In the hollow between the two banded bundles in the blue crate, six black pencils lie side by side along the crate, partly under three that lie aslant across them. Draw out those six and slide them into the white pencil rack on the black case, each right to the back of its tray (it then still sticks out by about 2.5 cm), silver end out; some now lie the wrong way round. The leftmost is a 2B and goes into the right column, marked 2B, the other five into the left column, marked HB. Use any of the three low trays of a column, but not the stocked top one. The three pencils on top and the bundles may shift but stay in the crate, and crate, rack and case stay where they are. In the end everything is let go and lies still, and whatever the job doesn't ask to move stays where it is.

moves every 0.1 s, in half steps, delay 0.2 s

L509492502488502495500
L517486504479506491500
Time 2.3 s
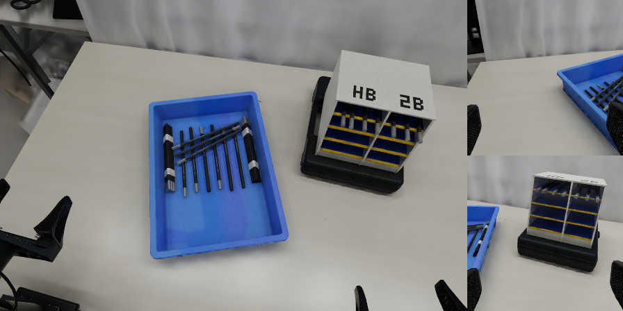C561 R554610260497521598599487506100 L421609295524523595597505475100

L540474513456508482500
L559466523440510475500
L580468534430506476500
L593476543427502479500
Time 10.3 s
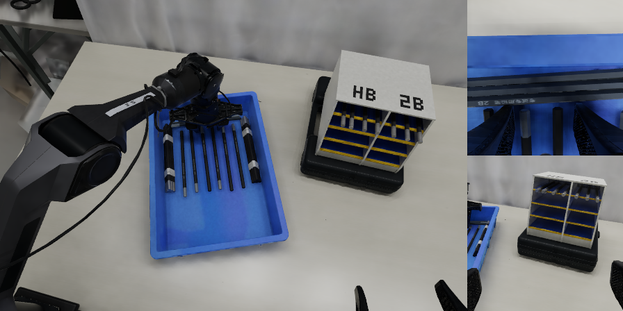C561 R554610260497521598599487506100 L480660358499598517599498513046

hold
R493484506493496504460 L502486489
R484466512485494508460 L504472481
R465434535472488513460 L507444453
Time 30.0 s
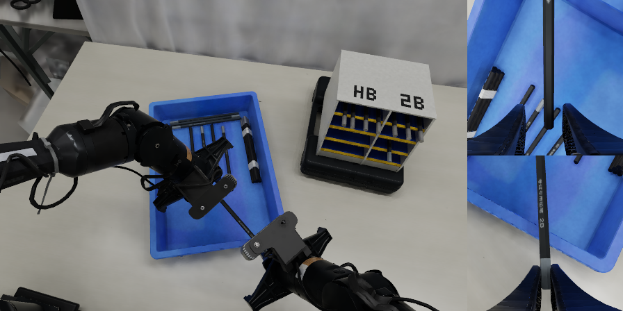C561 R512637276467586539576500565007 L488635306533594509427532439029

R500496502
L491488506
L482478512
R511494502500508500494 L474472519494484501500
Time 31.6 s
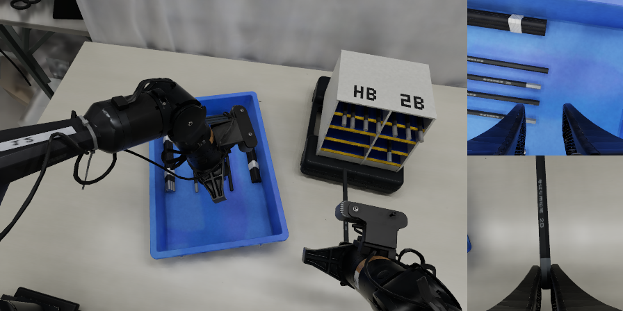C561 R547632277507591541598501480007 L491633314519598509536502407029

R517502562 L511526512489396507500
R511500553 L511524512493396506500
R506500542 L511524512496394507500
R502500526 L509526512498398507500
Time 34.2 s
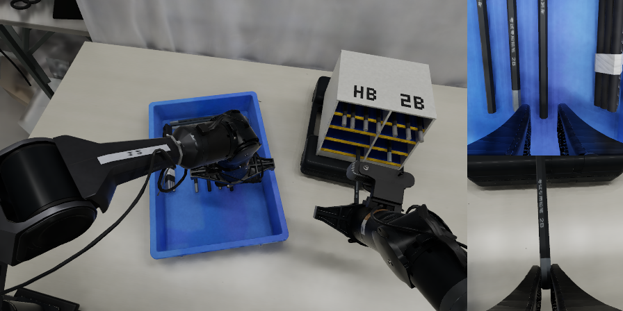C561 R553633293511591541597499476007 L495654319499599514599499514021

R527516601 L500536500
R525516593 L502526500
R520516584 L502520500
R516512564 L502518500500500500479
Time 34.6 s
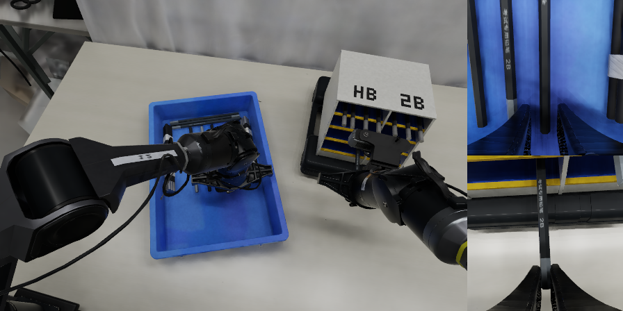C561 R557636309511591541597499476007 L495660319498599514599500514021

R513510546 L502518501500500498479
R509508527 L508508498499500496492
R505506513 L507496494499500496493
R503504503 L509478479499500496493
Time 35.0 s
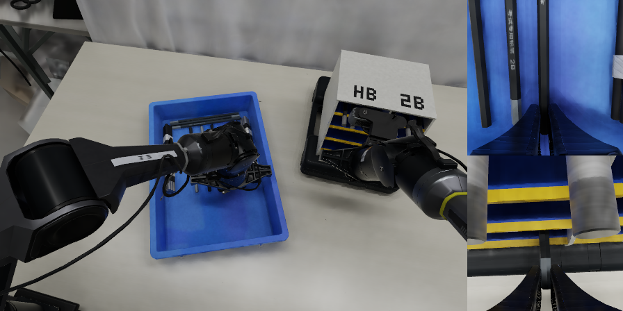C561 R560638321510590542597500477007 L494660319497599515599501514007

L511458462501500496493
R502502501500502500514 L511426454
R502502501500502500510 L512398456502498493493
R499500488500502500506 L501392463501508494493
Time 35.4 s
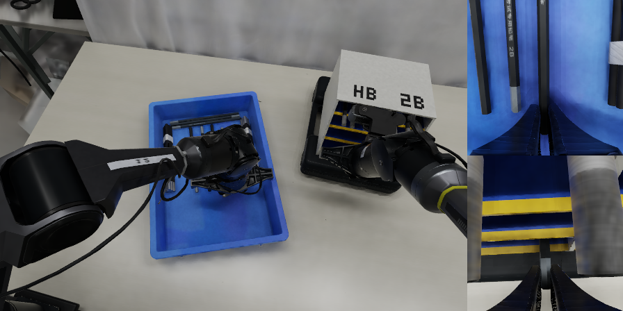C561 R560639322510591541597500476008 L496657316498599515599500513007

R494496475 L492396467499516496493
R487494448 L479426474496548501493
R480488425 L470454477495574503493
R470482400502500500513 L464474480495594503493
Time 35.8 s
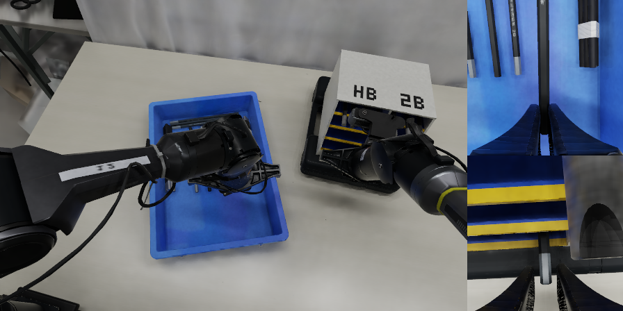C561 R560640320510591539597500475016 L497641311502598518600496506007

R462478386502500500513 L462482487498600500493
R455476373502496500507 L465482492501602498493
R451474368502494500500 L469482493505604495493
R428478390500470502500 L471482493509606494493
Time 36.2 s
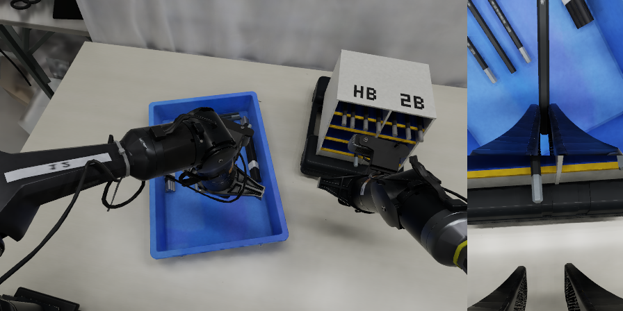C561 R557638306511591539597499475028 L491638307505599513593500463007

R409482413499448502500 L471482493513606493493
R384482436500420500500 L485484496517604492493
R364480449502406501500 L495486497518604491493
R358474450509400502500 L506488501522602490493
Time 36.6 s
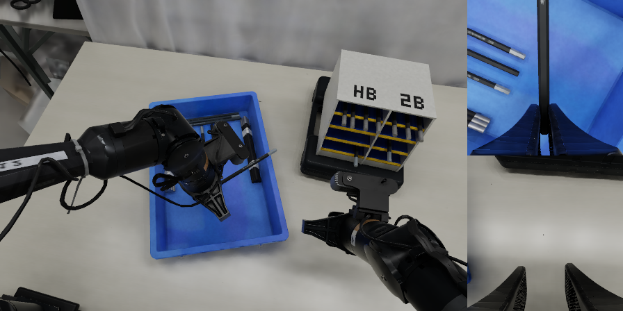C561 R547634289505591541599500488029 L486636305513599509556500417007

R360470450514398505500 L513490503524602490493
R387470458515416504500 L516488506527600491493
R413474464515436504500 L516488508529600491493
R451482477511464503500 L514486509533598492493
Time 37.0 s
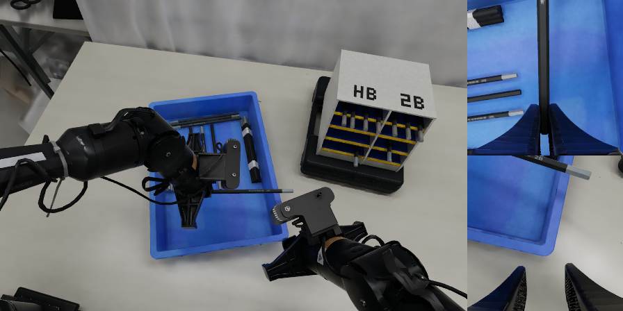C561 R524631281481590540591501541029 L485636304521597508499509400007

R476488487507482502500 L515486511535598491493
R489494490503494503500 L513486509529578493493
R494496491 L508488508523560492493
R494496491 L505488505513532495493
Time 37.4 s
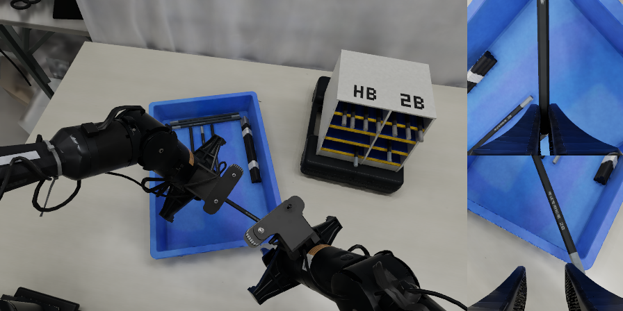C561 R514628278469587538577499564029 L488636305530595509441526424007

R496496491 L503488505507514494493
R496498493 L503488503
R499498496 L503488503
L501490504
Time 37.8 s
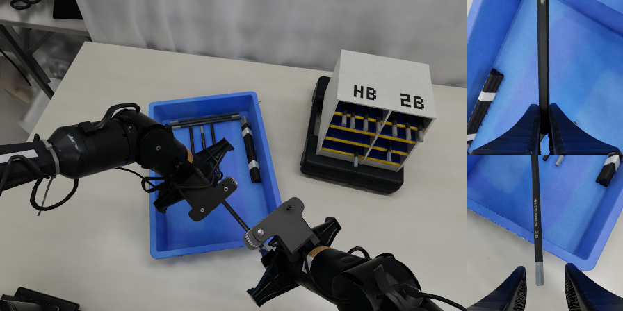C561 R513628277468587538576499565029 L488636305533594510426532440007

L501490504
L500492502
L500494500
hold
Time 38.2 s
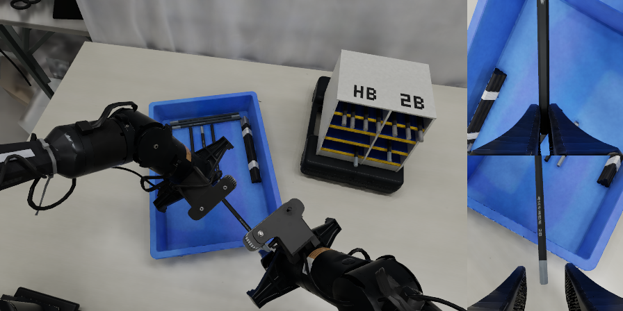C561 R513627277468586538576500565029 L489635306534593510427533440007

hold
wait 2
R500512500
R498522500
R498536500
